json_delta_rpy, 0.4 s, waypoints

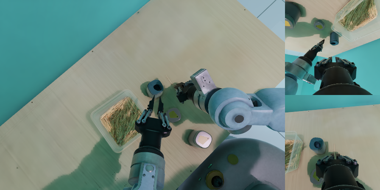R 466 -174 34, 45 -12 -88, -25 -97 0, 10. L 481 -64 181, 42 -73 -54, 87 50 0, 15. Camera 449 38 756, 12 -14 -98, -76 -65 0

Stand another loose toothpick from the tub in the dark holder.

{"right": {"position": {"x": 8.5, "y": -0.8, "z": -26.9}, "rotation": {"roll": -0.1, "pitch": 0.1, "yaw": -0.5}, "grip": 0.08}, "left": {"rotation": {"roll": 0.0, "pitch": 0.1, "yaw": 0.1}, "grip": 0.16}}
